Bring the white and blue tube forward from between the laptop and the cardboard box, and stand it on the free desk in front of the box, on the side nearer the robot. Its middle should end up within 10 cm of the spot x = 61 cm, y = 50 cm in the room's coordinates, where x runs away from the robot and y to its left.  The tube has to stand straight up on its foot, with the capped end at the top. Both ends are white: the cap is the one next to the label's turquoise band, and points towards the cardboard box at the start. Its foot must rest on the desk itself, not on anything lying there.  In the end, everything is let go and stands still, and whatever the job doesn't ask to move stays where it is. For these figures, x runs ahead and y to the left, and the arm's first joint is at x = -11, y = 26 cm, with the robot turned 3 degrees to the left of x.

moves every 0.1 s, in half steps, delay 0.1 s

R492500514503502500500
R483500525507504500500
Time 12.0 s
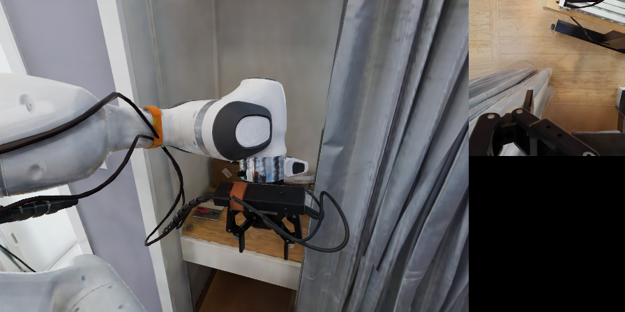C526 R513608340504598479405510531087e416537281

R465504566518512499500
R449508604530520497500
R447514640539524495500
R448520659545528494500
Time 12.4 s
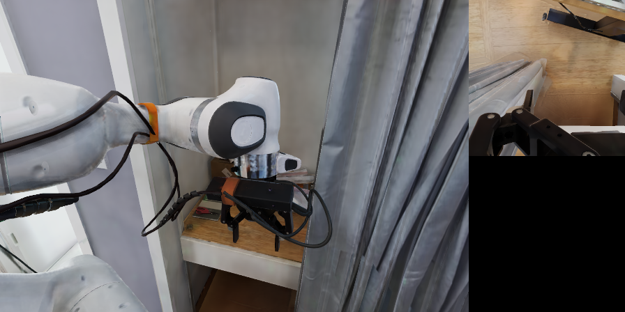C526 R508609349502599487407507536087e417537281

R459528667546530495500
R471532668545532497500
R487538670545532497500
R500544673544530498500
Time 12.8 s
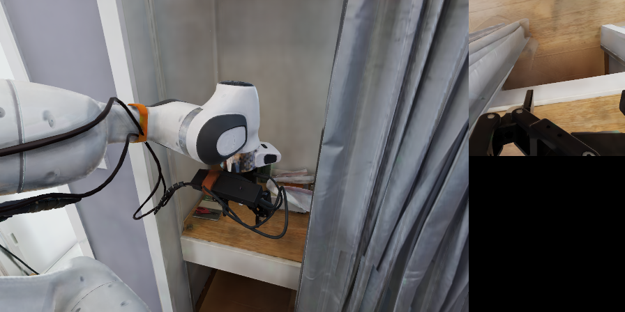C526 R502612371505600507412501548087e418537280

R513550672543530500500
R521554671540530500500
R527554663536528502500
R530552656534526501500
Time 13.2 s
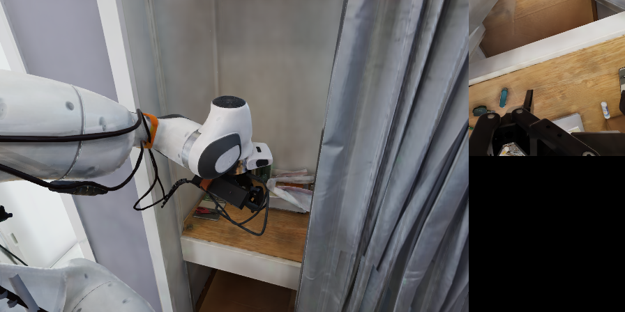C526 R503619400510594531420489560087e425532288

R530546633527522501500
R530538613523518500500
R526524585517514500500
R523512565513510502500
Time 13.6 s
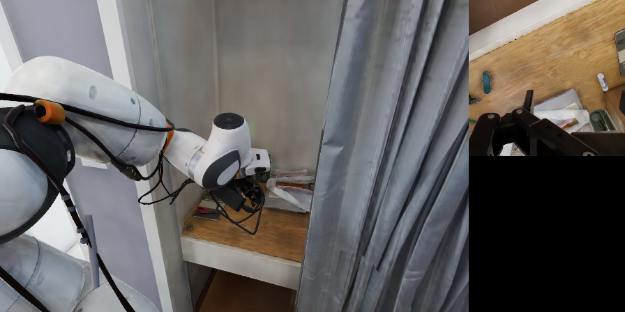C526 R506626418514589543426481565087e434528300

R517502543509508502500
R513496530506506502500
R510494520504504501500
R505494516
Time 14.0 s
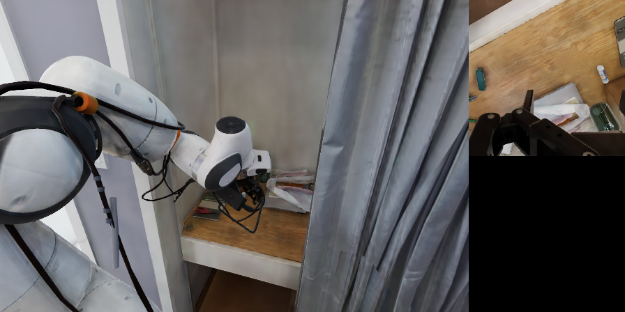C526 R508628422515588545428479566087e438527306

R505494514
R505496514
R503498512
R504500508
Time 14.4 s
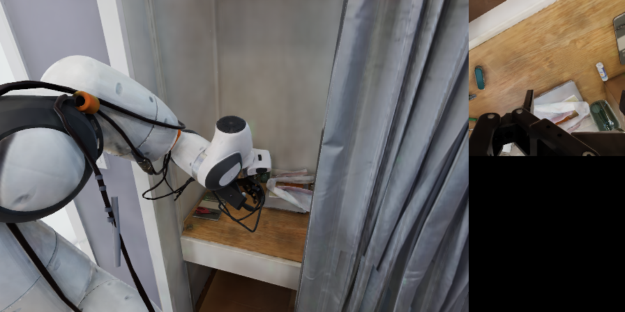C526 R508627424515588546429478566087e438527306

R504500505
hold
hold
hold
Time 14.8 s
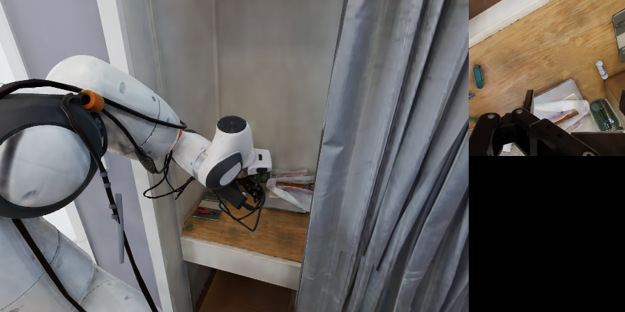C526 R509627425515587546429477567087e439527307

hold
hold
R500504507501508506460
R500510520500516510460
R501524548500536523460
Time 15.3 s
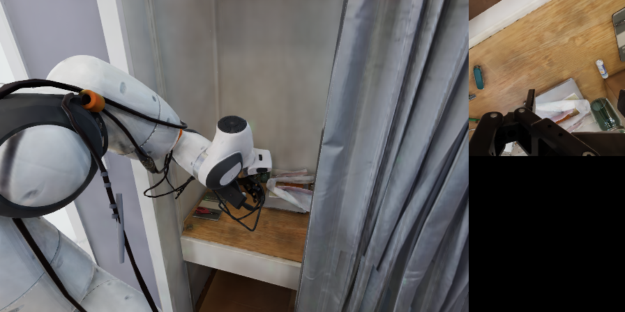C526 R509627425515587546431476568079e439527308

R502538577499554534469
R503554602499570544477
R508566616497580550486
R513574622496586555500
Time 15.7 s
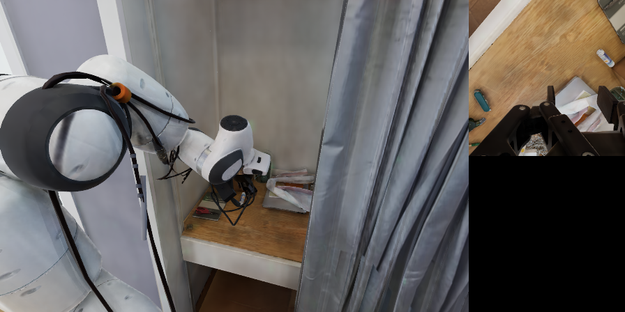C526 R508631435513589544457465583045e443527318

R514578624497590558500
R513578622495590559500
R510578623495590559500
R506576622495590559500
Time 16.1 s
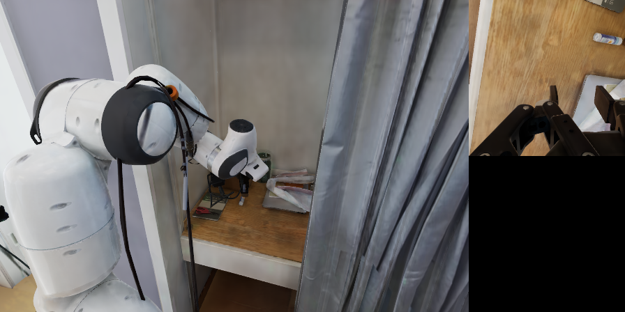C526 R509642452507591540510460591043e452532337

R502576624497590560500
R496578625497590560500
R496580625495590559500
R496582622495590559500
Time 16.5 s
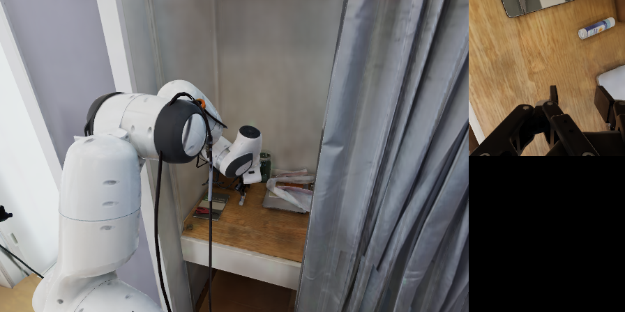C526 R509654469499592539561470573043e460541354

R497582620495592559500
R497584620494592558500
R497586620495592556500
R498582616495586554500
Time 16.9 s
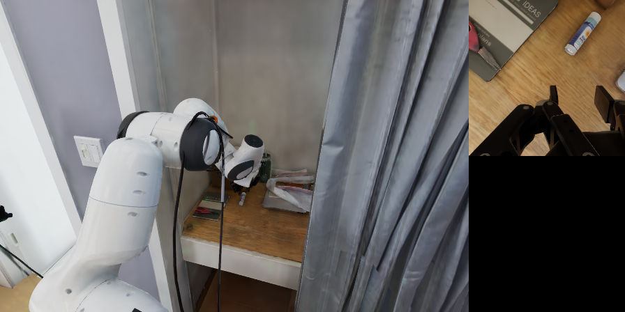C526 R508665484493591540591490540043e464552367

R496580612496582552500
R498566596496568545500
R499554584498558539500
R500534563498542529500
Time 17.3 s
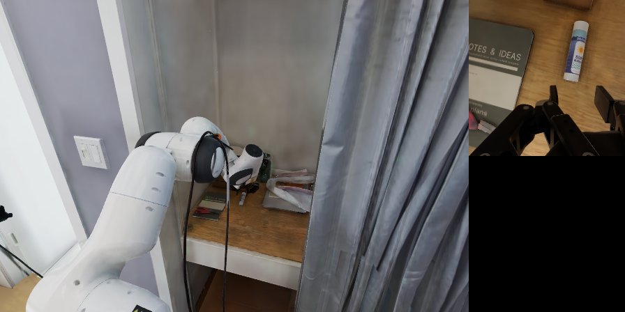C526 R507679499488590543599514497043e465567379

R501520546499530522500
R501504528499516514500
R500494517499508512500
R500490510498502509500
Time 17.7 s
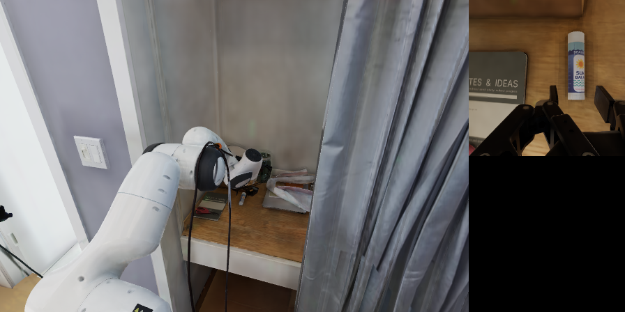C526 R507685506488588545595524479043e465576384

R499488504500500507500
R498490503498500506500
R499490502498500506500
R499492502
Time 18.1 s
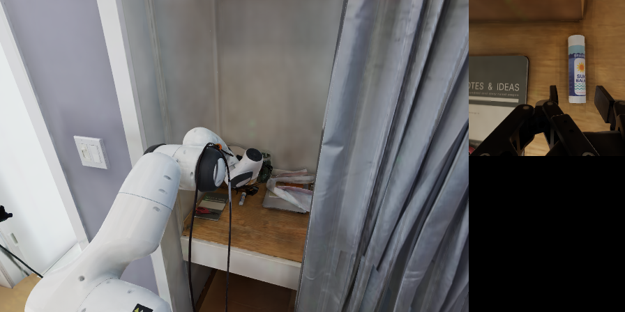C526 R507685507486588545594526478043e466577384

R500496500
hold
hold
hold
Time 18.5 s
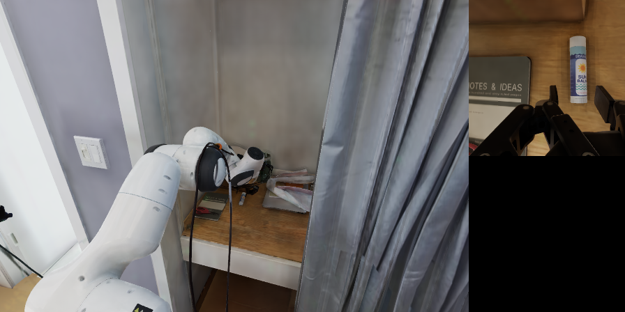C526 R507684507485588545594527478043e466577384

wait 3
R504506521
R509514542
R511526556497500500500
R514538561
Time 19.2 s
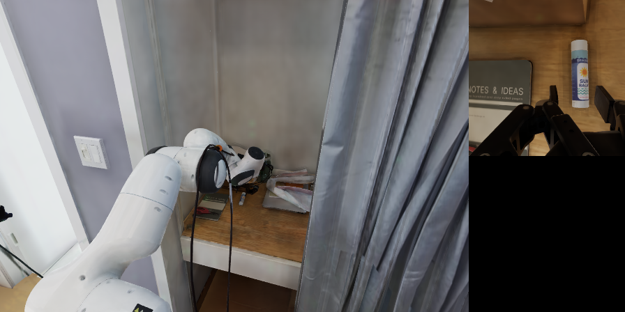C526 R507684510484588545593529477043e466580385

R515548554
R513552545496498495500
R511548531498498493500
R510540523498498493500
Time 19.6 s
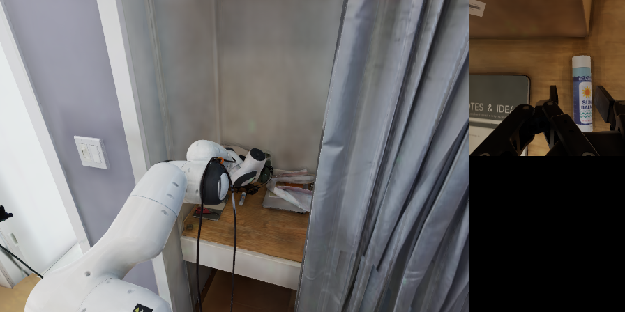C526 R507690516482588544593530477043e467591388

R509528514498498493500
R510520510498498493500
R508514506498498493500
R508512503
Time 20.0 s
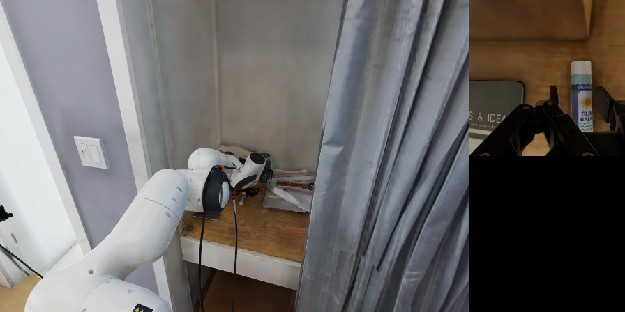C526 R508695518483588544593530477043e468598389

R507512500e490518507
R508510499e488516506
R506510502
R502508504
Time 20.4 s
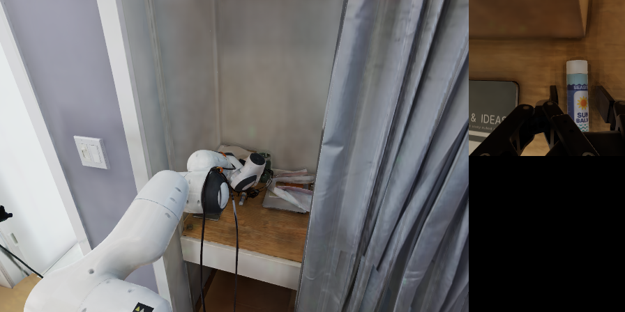C526 R509696518484589543593528477043e467600390

R502508504
R503508502
R503508502
R503508502
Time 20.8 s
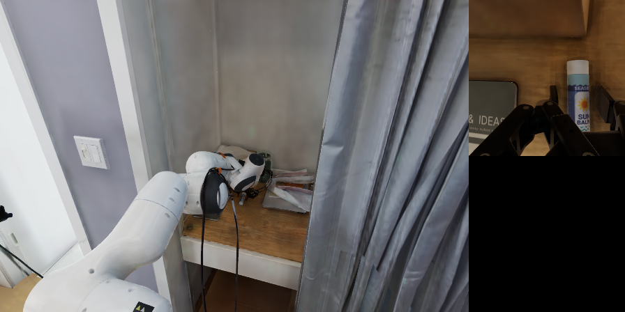C526 R508697518484589543593528477043e467601390

R503506502
R504506501
R503506500
R503506500
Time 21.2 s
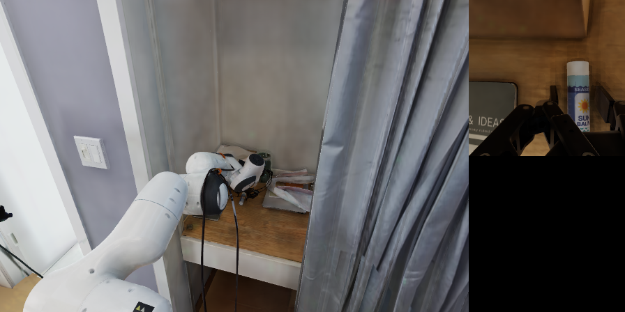C526 R508697518484589543593528478043e467602390

R503506500
R503506500
R501506498
R501506498
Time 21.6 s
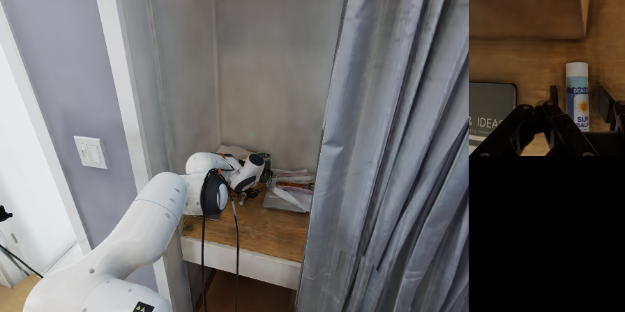C526 R509697519485589543594527478043e466602390

R500506497
R500506497
R500508497500500500460
R500508497500500500460
R498508499500500500460
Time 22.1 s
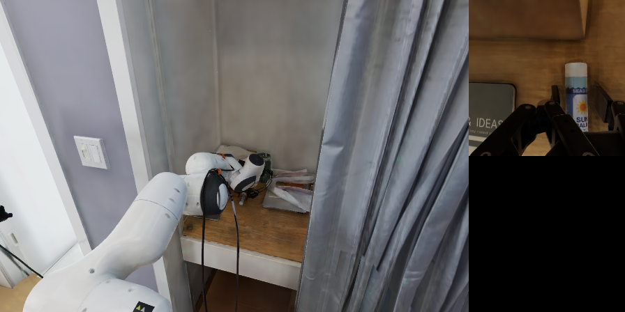C526 R509698519485589543594527477035e466602390

R494506501500500503469
R492504501500500503477
R492504501500500503477
R492496497500496500478
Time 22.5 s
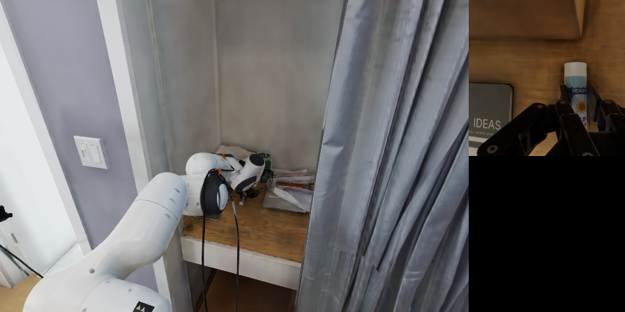C526 R510698519485589543594527477022e467602390

R494488495
R495474474502476494490
R496460452503458490490
R498454426505438484490
R498446406505428484490
R492444394506420482490
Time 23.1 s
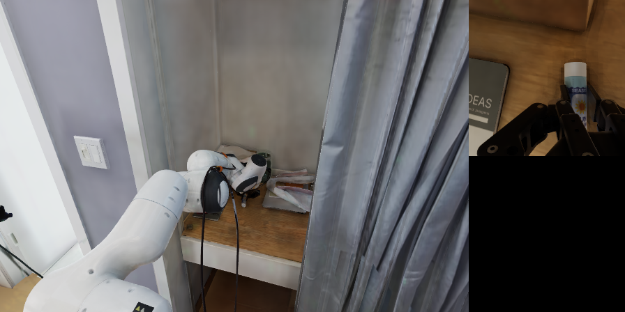C526 R511698516484589542598520493022e467599390

R486444389504416481490
R479452389506412479490
R476460389505410476490
R476474399504414478490e506408462
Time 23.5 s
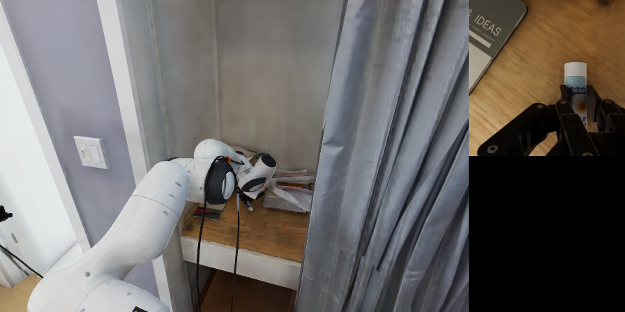C526 R514694502478590537593508537022e472587385

R477484408504418478490e505424466
R477490430502440484490
R480494450500460487490
R481494466498476493490
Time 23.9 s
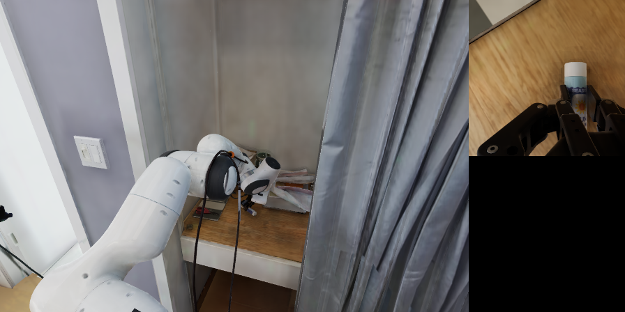C526 R513696492475591532575498566022e473581383

R484492475498484496490
R486490482500488497490
R488492483500490497490
R488496483500492497490
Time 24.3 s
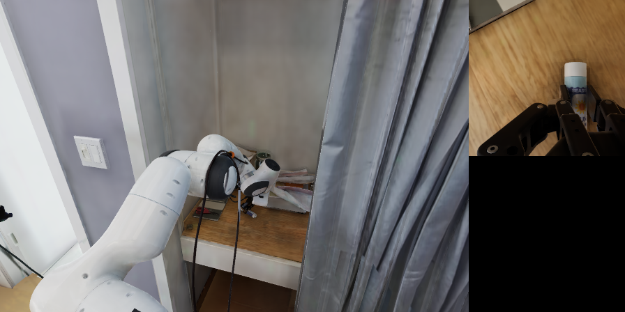C526 R512698490474592530571497570022e473581383

R488498483498494499490
R488498483498494499490
R488498483498494499490
R488498483498494499490
R488498483498494499490
R488498483498494499490
R489498484498494499490
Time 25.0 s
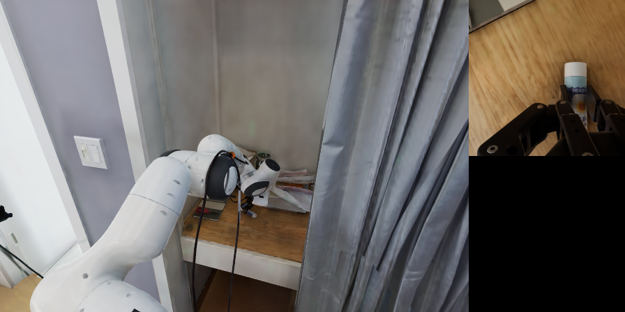C526 R512698490474592530570497571022e473581383

R489498484497494498490
R489498484497494498490
R489498484497496498522
R489498484497496498522
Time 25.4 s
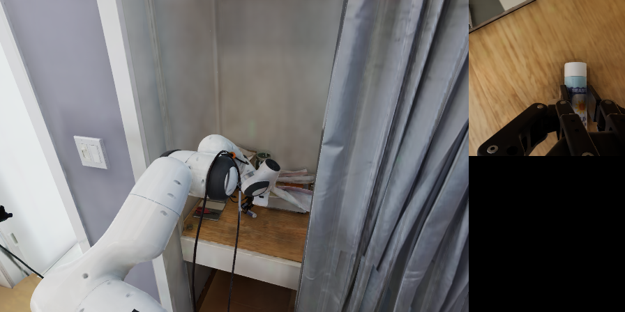C526 R512698490474592530570496571022e474581382

R489492484493496492521
R491486486488498489521
R498472496481500478512
R502466501471504468500
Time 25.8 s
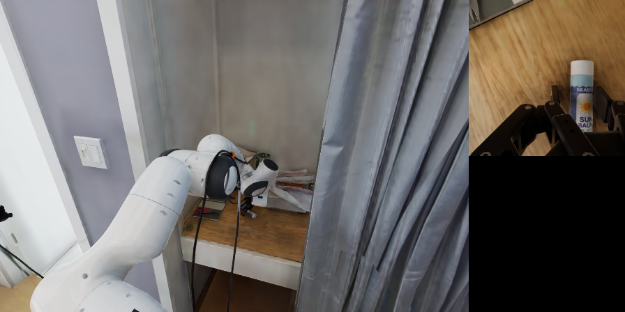C526 R511699488476593526568497574042e472580383

R504464505466506462500
R503464512464506458500
R507468518463508457500
R514476521463508457500
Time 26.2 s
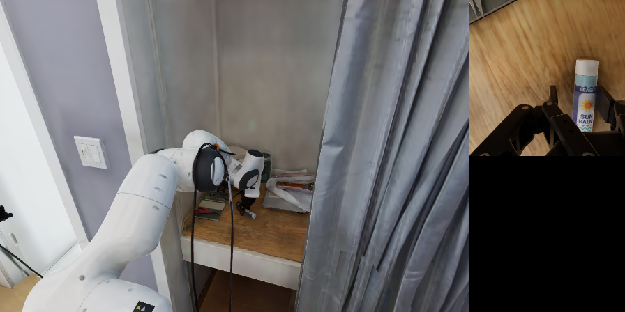C526 R510698487491599512567497574043e465580385

R519488524465508456500
R521498528467506457500
R520504530477506465500
R516506532483504472500
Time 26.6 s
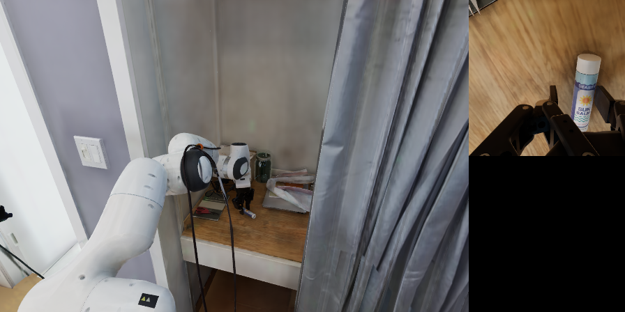C526 R511696486512599490568500574043e457587390

R514506531492504481500
R512502527497502488500
R509498524500502490500
R505496524502502491500
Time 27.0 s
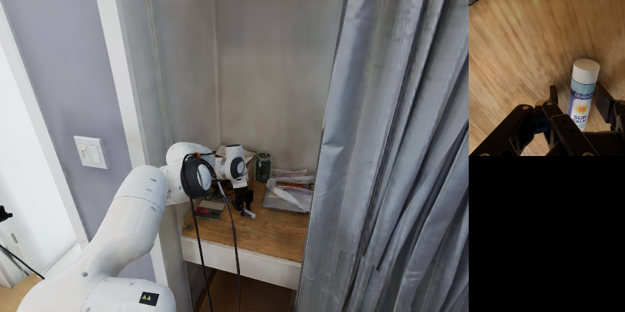C526 R512699487519597484568499574043e456595392

R503490522502502494500
R502490521502502494500
R503490520502504494500
R503490520502504494500
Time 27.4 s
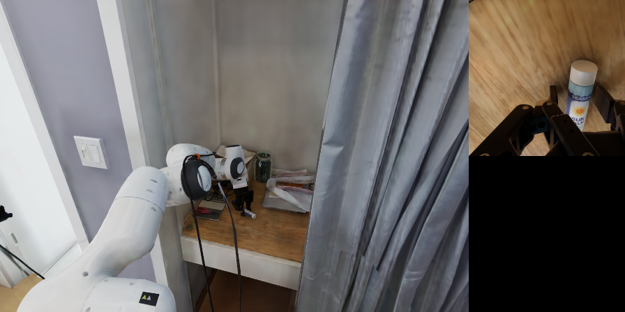C526 R513700487520597484568499574043e456596392

R501490518502504494500
R501490518504502495500
R500490517
R499492514
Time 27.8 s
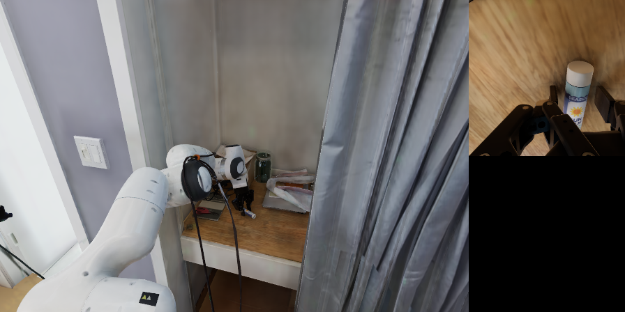C526 R513700488520597484568498573043e456597393

R498492509
R499494504
hold
hold
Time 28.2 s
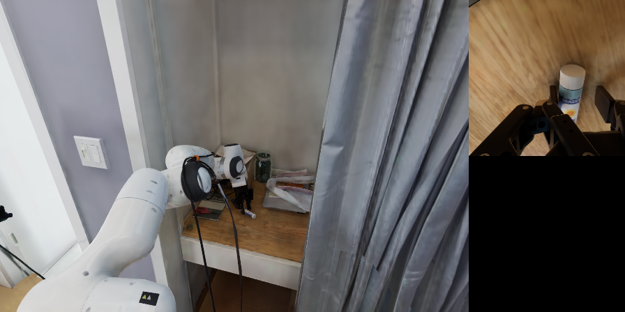C526 R513699490522596485568496573043e456598393

hold
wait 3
R498500499499500502460
R498498499499500502460
R498498499500500500460
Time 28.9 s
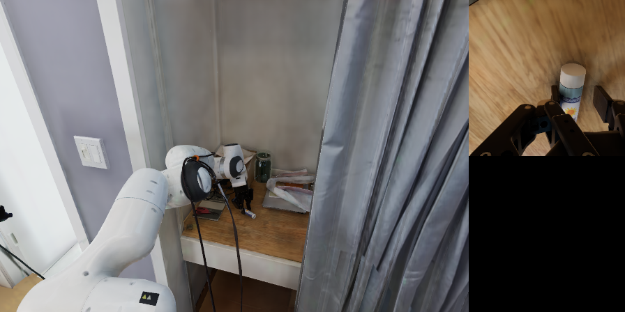C526 R513699489522596485568496573035e456598393

R499500502500500500469
R500498500500500500477
R500498500500500500477
R500490500500500500477
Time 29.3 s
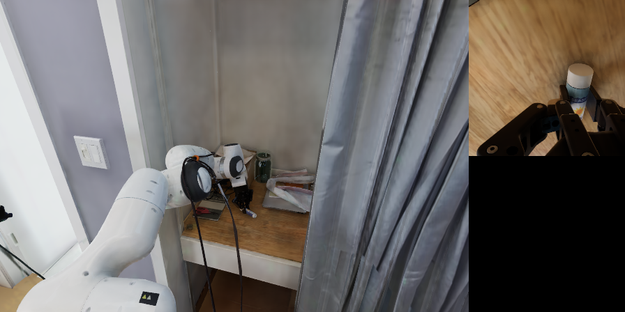C526 R513698489522596484568496573022e456598393

R498482499
R495454496502500504490
R490428493501500508490
R482402494507500528490
R474388491514498548490
R470404497524496568490
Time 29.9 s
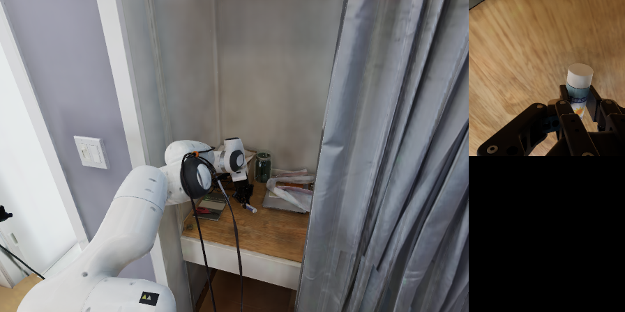C526 R513692491521597485569496572022e456595392

R472422501532494577490
R472446507540494580490
R469464511542494580490
R465478516548494576490
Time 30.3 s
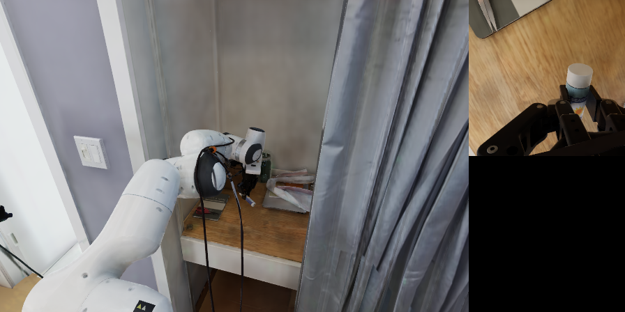C526 R511679492484599501567510573022e468586387

R464482521550494573490
R466488525554496571490
R471492525557498568490
R477502528561500566490
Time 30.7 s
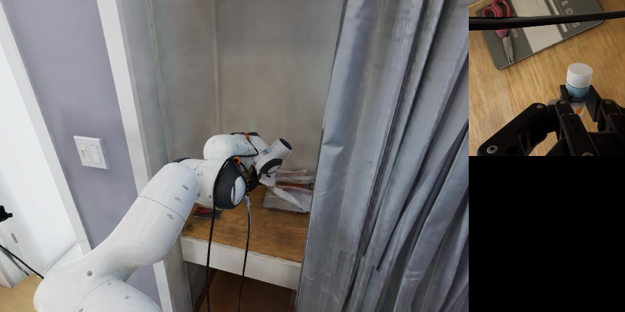C526 R508676494450584522561516578022e480588381

R479510527562502564490
R485514526562502557490
R489516527561504551490
R495514526556506542490
